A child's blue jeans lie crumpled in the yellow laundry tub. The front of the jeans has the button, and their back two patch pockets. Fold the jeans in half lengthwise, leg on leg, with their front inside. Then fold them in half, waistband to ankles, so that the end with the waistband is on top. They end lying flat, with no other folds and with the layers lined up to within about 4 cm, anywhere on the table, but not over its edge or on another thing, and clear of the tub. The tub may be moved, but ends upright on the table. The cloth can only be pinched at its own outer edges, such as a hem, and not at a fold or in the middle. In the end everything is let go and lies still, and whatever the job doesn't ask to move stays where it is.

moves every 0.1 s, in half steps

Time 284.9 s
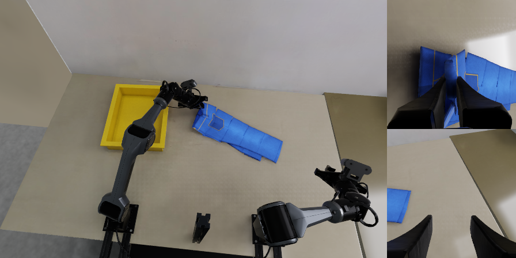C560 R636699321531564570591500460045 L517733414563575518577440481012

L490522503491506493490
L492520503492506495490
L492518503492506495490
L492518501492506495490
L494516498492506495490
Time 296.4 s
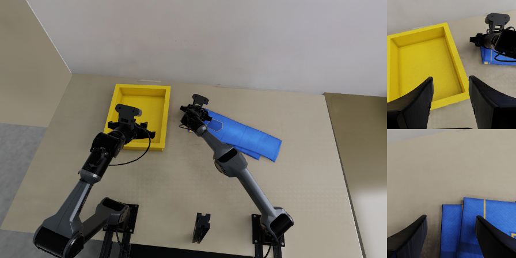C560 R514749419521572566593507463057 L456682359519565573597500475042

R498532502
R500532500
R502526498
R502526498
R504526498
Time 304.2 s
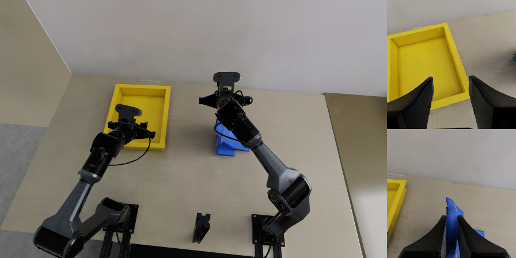C560 R530660377501563578600496501012 L456682359519565573597500475042

R517352467537486509490
R525332454541484511490
R521354462537488511490
R526332450541484511490
R523354460537488511490
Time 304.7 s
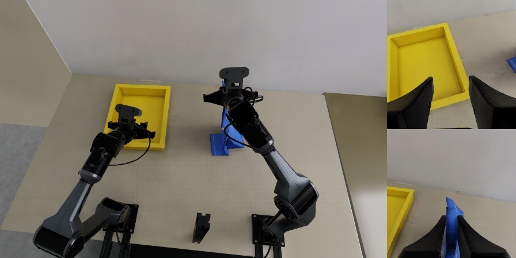C560 R531646372495556583600497508012 L456682359519565573597500475042

R528332448543486511490
R527354456539490511490
R534334443545486511490
R532358451539490511490
R531380460533492510490
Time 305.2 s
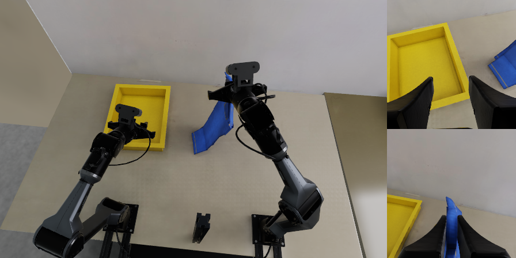C560 R532632367487547588599499515012 L456682359519565573597500475042

R530402468529496508490
R528414472525498508490
R528416474525500508490
R528416474525500508490
R526428476521500506490
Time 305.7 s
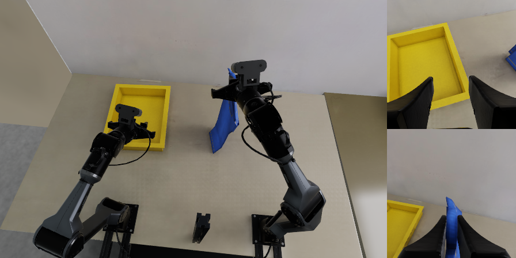C560 R534625365485541590599500516012 L456682359519565573597500475042

R517452485516500505490
R506476496508500501490
R498492502
R494498504
R494502504
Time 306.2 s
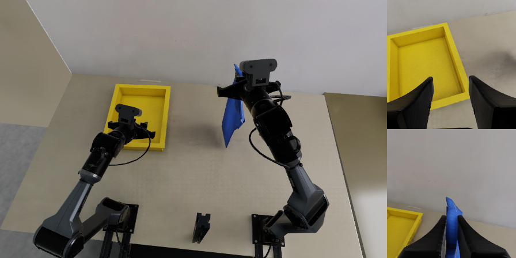C560 R536620363485536592599501515012 L456682359519565573597500475042

R494502504
R494502504
R496502504
hold
hold
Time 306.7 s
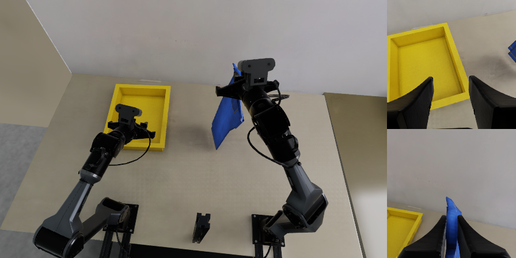C560 R535620364485536592599500516012 L456682359519565573597500475042

hold
hold
hold
hold
hold
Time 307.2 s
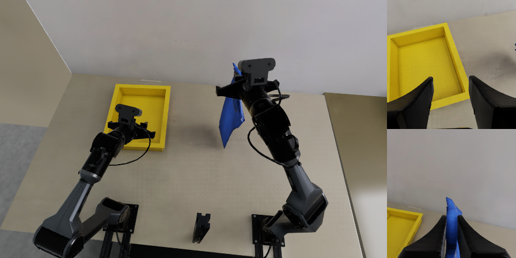C560 R536620363485536592599500516012 L456682359519565573597500475042

hold
hold
hold
hold
hold
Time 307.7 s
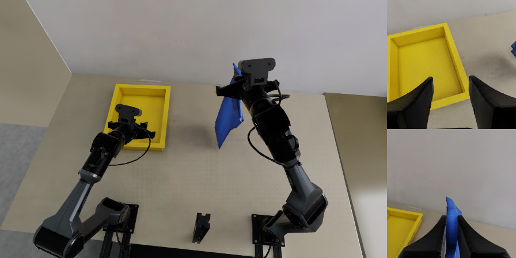C560 R536620363485536592599500516012 L456682359519565573597500475042

hold
hold
hold
hold
hold
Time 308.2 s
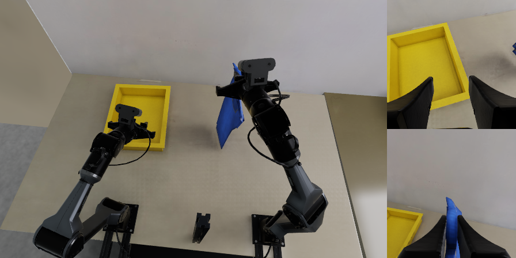C560 R536620363485536592599500516012 L456682359519565573597500475042

hold
hold
hold
hold
hold
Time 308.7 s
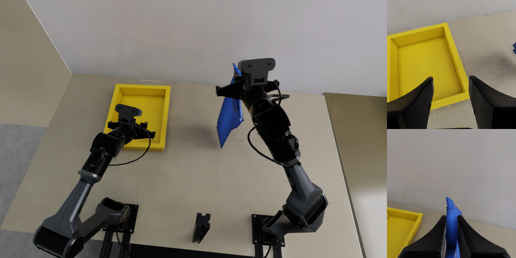C560 R535620363485536592599500516012 L456682359519565573597500475042

hold
hold
hold
hold
hold
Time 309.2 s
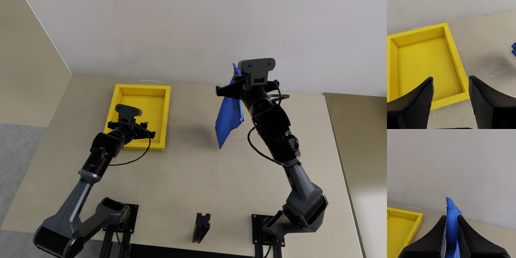C560 R535620363485536592599500516012 L456682359519565573597500475042

hold
hold
hold
hold
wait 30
R528512504498504494490
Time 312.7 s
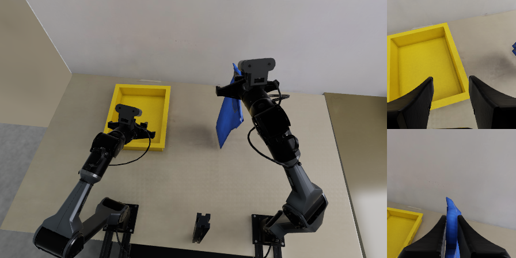C560 R536620363485536592599500516012 L456682359519565573597500475042

R557522508495508488490
R577532512491512485490
R559520508495508488490
R561518505495508488490
R569524507493510488490
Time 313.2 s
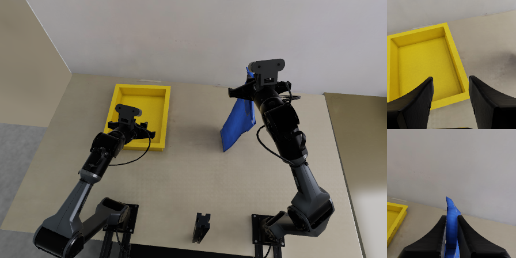C560 R548626366494542590599492510012 L456682359519565573597500475042

R583528510491512487490
R561520507493508490490
R559522506493508490490
R567526507491512491490
R581532510489514489490
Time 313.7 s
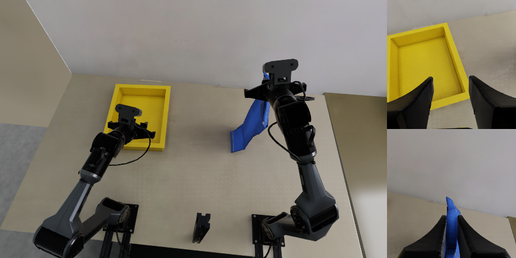C560 R562631368505549587599485503012 L456682359519565573597500475042

R559522506493510490490
R558526504491510493490
R565530505490512495490
R579536508488514495490
R554528504492510497490
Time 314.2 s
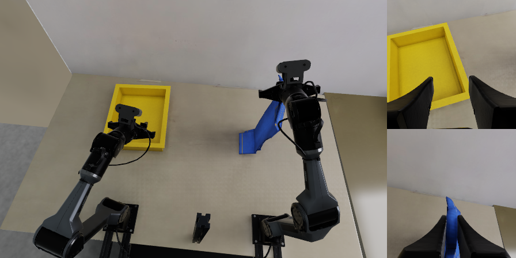C560 R576637370515555582598480496012 L456682359519565573597500475042

R555532506490510497490
R561536507488510499490
R575544510486512499490
R553536510490510499490
R553540512488510501490
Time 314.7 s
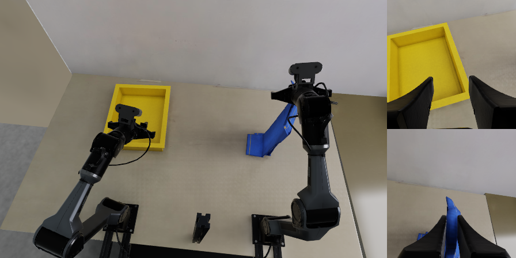C560 R587643370521561577597478490012 L456682359519565573597500475042

R559544514488510503490
R573550514486512503490
R553540514490508501490
R553540514492506501490
R559542514492506503490
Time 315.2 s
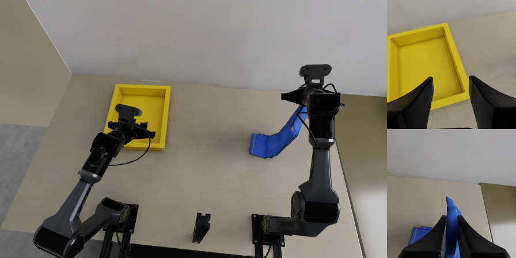C560 R600651372526567570596478485012 L456682359519565573597500475042

R571550515490508503490
R551540512492506503490
R553540512494504500490
R559542514
R573550514498504500490
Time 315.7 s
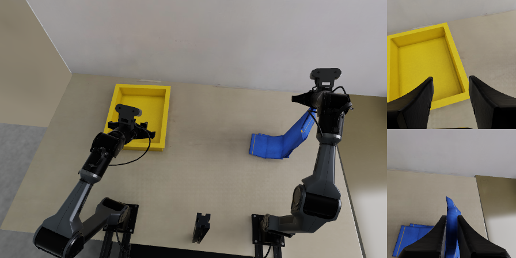C560 R613659374528570565596478483012 L456682359519565573597500475042

R553540512
R553540512
R559542512
R571548515500502502490
R553538512
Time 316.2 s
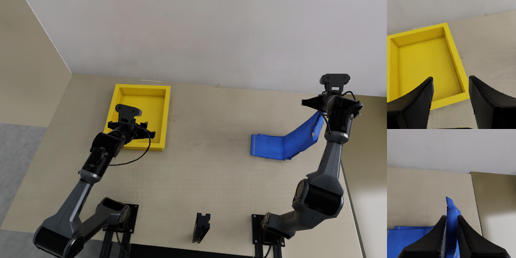C560 R625667376529571564596478482012 L456682359519565573597500475042

R555538510
R561542511
R573548512
R553538510502502502490
R553538508
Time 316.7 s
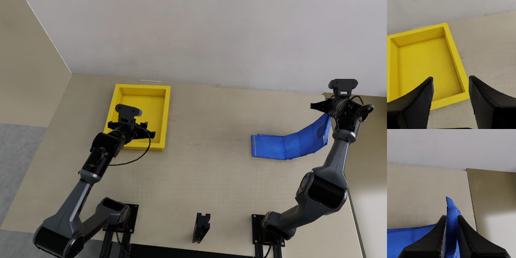C560 R637675378528572564596479482012 L456682359519565573597500475042

R561538509502504500490
R575546510
R557536508
R557534508
R563534511
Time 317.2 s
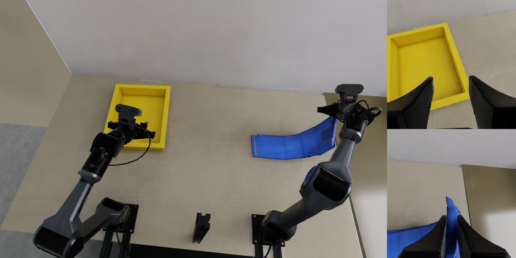C560 R648684380528573563596479481012 L456682359519565573597500475042

R575536512
R557524510
R559524510
R565524511
R577532510
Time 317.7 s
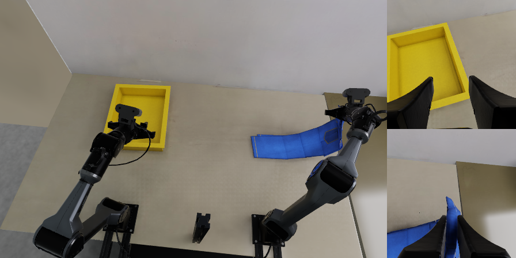C560 R660692383528573563596479482012 L456682359519565573597500475042

R559524506
R561522507
R567524509
R571526509
R554520504504502504490
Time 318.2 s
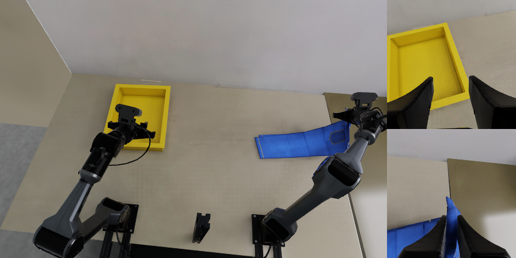C560 R673700385528572563596479481012 L456682359519565573597500475042

R538510501505502508490
R492486495505502514490
R453468490505500518490
R449468490505502516490
R437466487505502516490
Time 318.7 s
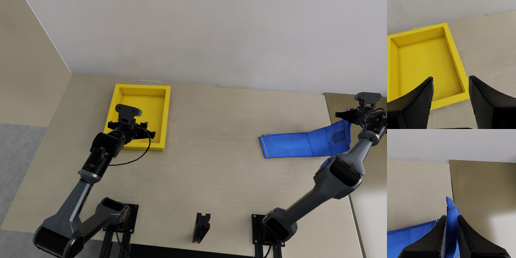C560 R672698384524573565597486480012 L456682359519565573597500475042

R423472486503502516490
R415476484503500516490
R433480489503500514490
R443486490503502512490
R449490490503502512490
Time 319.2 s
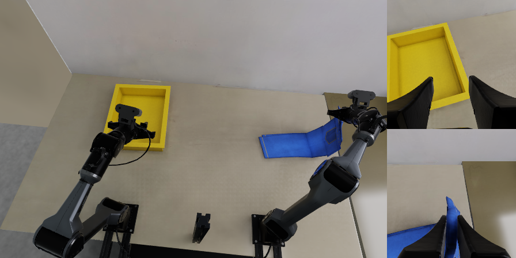C560 R658693382519573566598493480012 L456682359519565573597500475042

R451494490503502512490
R457492491503502510490
R465492493503502508490
R471494494502502506490
R475494494502502506490
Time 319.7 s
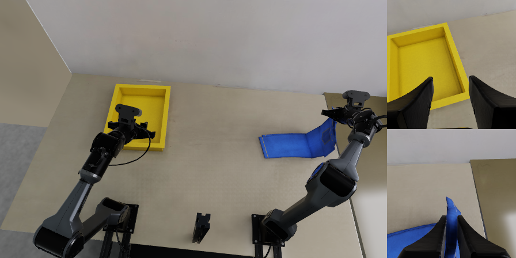C560 R651692381515573566598497481012 L456682359519565573597500475042

R475494494502502506490
R478494496502502506490
R478494496504502506490
R482496495504504506490
R488496497
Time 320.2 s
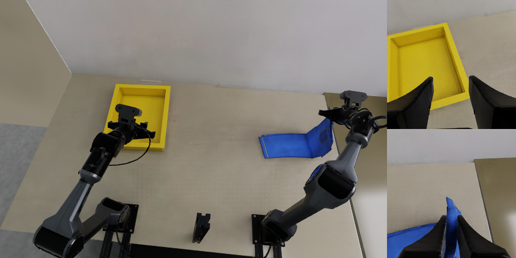C560 R648692380514573566598498481012 L456682359519565573597500475042

R494496498
R496496498
R496496498
R496496498
R496496498
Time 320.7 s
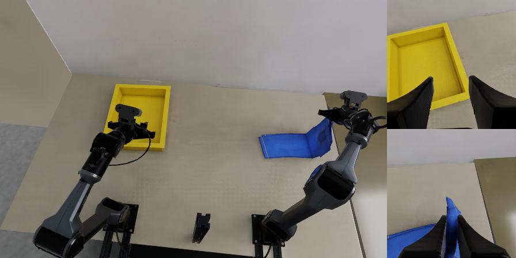C560 R648691380514573567598500480012 L456682359519565573597500475042

hold
hold
hold
hold
hold
R472514502498486498490
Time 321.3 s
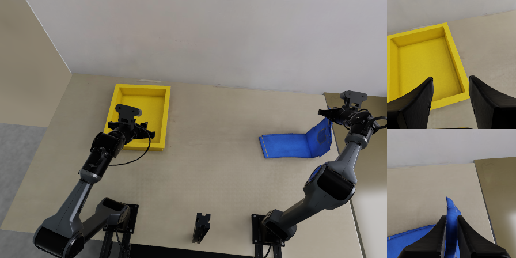C560 R647691380514573567598500479012 L456682359519565573597500475042

R444526502498472498490
R440528503498470498490
R436534501500470498490
R432538501500470498490
R436536501500474498490
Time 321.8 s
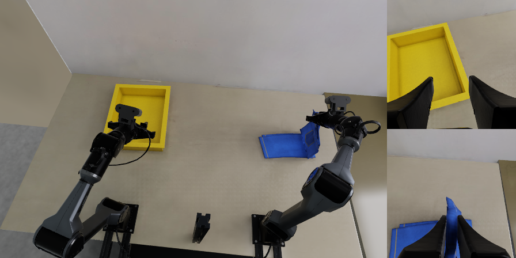C560 R634698380500573568600501498012 L456682359519565573597500475042

R436542503500480498490
R436546501502484498490
R436550501502486498490
R438554501502492500490
R440558501
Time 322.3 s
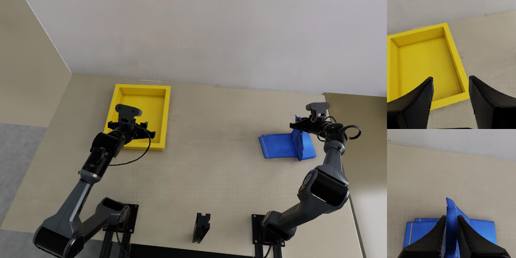C560 R620708380494573568600501507012 L456682359519565573597500475042

R440560501
R458542501
R460544501502498500490
R456552499
R450564498
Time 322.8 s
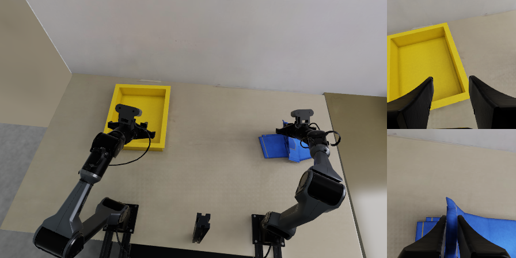C560 R609719379494572569600502507012 L456682359519565573597500475042

R460550499
R462554501496498498490
R458564499494498496490
R458570497492498497490
R458572495487498489490
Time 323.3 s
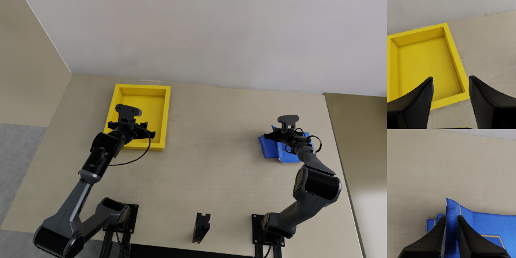C560 R600729379496573568600499507012 L456682359519565573597500475042

R462570497485498483490
R476552498487498485490
R482548497490500477490
R484544497486502471490
R488536497488502475490
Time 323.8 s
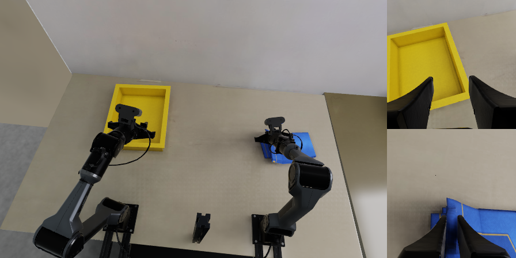C560 R595738379509578562598484506012 L456682359519565573597500475042

R496526494495500486490
R500518496
R498518496506496500490
R494520496504496498490
R494526496506496502490
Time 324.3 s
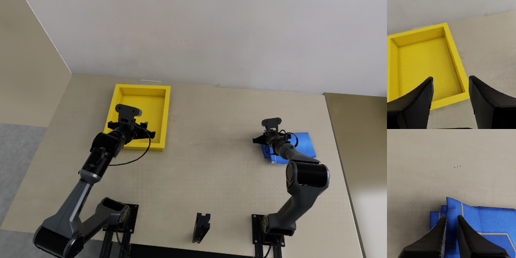C560 R595739379513577562598479505012 L456682359519565573597500475042

R492526497507494508490
R488528499507494515490
R486530499507492517490
R488530499508494519490
R490522497503496514490
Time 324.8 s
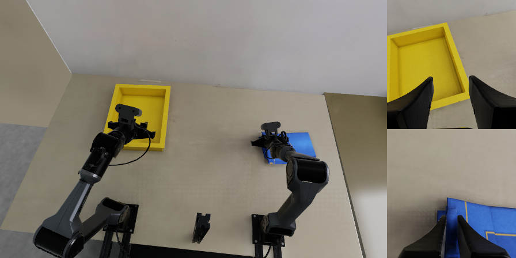C560 R593744378505575566599487507012 L456682359519565573597500475042

R492518499503496514490
R494518498503496516490
R494522498504498520490
R492522499504496520490
R494516498503498514490
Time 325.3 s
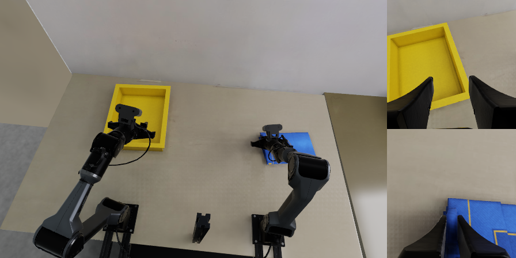C560 R592746379496573569600498508012 L456682359519565573597500475042

R496510496500498506490
R498508496
R500508496
R500508496
R500508496
R502506496
